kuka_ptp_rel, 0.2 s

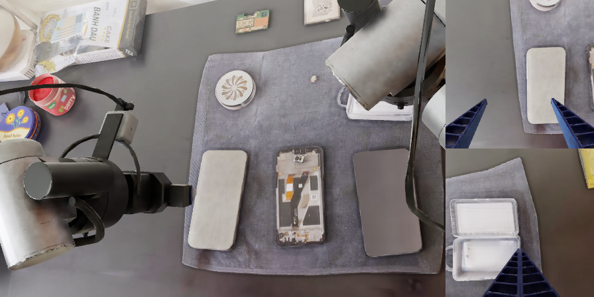R joints -43 -34 36 -77 -34 74 -46, 475 -222 24, 35 -5 -94, -14 -99 0, 2. L joints -33 47 -49 -126 31 90 26, 325 148 84, 35 -3 -93, -9 -100 0, 97. Camera 134 -217 709, 35 37 -86, 7 -93 -37

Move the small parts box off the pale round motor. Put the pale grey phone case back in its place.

R: PTP_REL {A1 0.03, A2 -0.10, A3 -0.19, A4 -0.10, A5 -0.09, A6 -0.01, A7 0.13}
R: GRIP(0.0)
L: PTP_REL {A1 0.00, A2 0.05, A3 0.06, A4 -0.06, A5 0.08, A6 0.04, A7 0.02}
L: GRIP(97.8)
